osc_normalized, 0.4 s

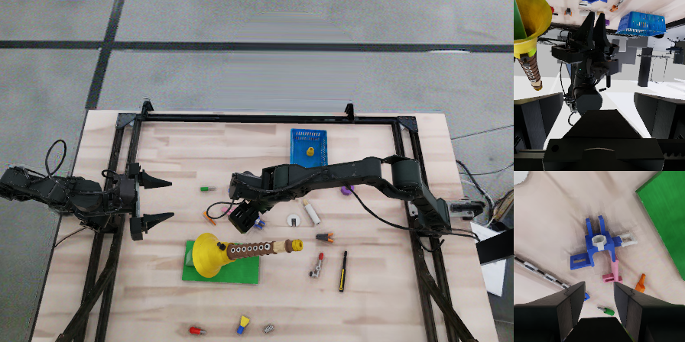R 36 46 67, 8 34 -94, -75 64 17, 31. L 13 249 196, 17 -96 -20, 98 19 -7, 79. Camera -296 25 1045, 42 0 -91, 1 -100 0

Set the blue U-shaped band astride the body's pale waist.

[-0.120, -0.096, -0.040, -0.147, -0.065, 0.110, 0.22, 0.000, 0.000, 0.000, 0.000, 0.000, 0.000, -1.00]
